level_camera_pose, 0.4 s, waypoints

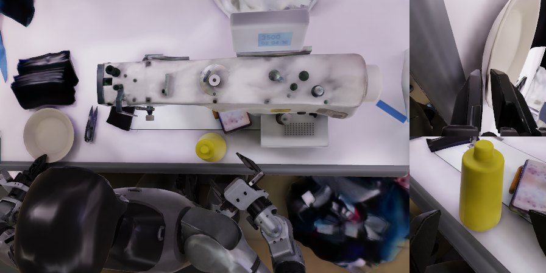R -66 766 -78, -63 43 65, 72 0 70, 81. L -576 843 -65, 19 60 77, 13 -80 59, 8. Camera 863, -15 99 0, 99 15 0
R483692230437543565572500570081 L356711234519560577513420559008

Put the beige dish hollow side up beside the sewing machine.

R483692230437543565572500570082 L356703232519562576513421561000
